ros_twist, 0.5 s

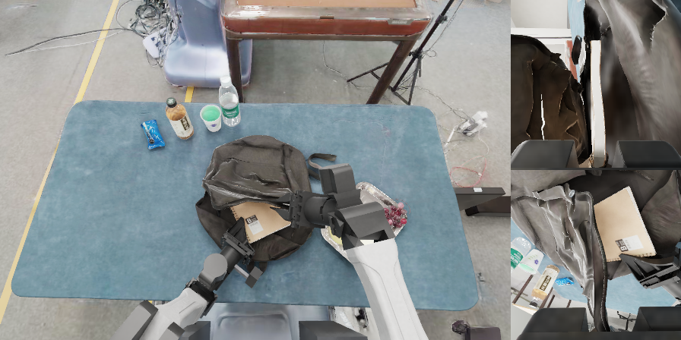R 379 -58 255, 31 49 -82, -95 16 -26, 11. L 382 37 65, 77 -58 -28, -22 18 -96, 6. Camera 200 -17 885, 39 1 -92, -1 -100 -1

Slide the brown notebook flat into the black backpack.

right_twist: {linear: {x: 0.000, y: 0.000, z: 0.000}, angular: {x: 0.00, y: 0.00, z: 0.00}}
right_gripper: {position: 0.000}
left_twist: {linear: {x: 0.025, y: -0.006, z: -0.002}, angular: {x: 0.01, y: 0.02, z: -0.08}}
left_gripper: {position: 0.000}
